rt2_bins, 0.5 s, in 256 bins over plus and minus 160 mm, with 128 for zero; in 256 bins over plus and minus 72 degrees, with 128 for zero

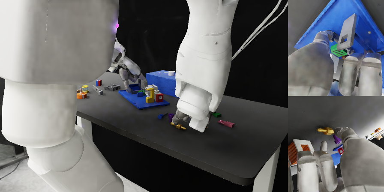R 225 -315 28, 7 50 -86, -99 14 0, 32, tips -43 -79 196, -40 -119 196, -19 -80 97, 0 -82 92, 20 -87 81. L 414 61 27, -7 -16 -98, 91 -42 0, 58, tips -49 68 199, -49 138 200, -17 78 100, 1 80 93, 21 82 84. Camera -416 -699 347, 73 62 -30, 65 -76 0

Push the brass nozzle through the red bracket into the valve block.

0 129 133 115 128 128 129 190 129 126 127 129 130 127 128 128 128 128 128 128 128 128 128 128 128 128 128 128 128 214 128 128 128 128 128 128 128 128 128 128 128 128 128 128 128
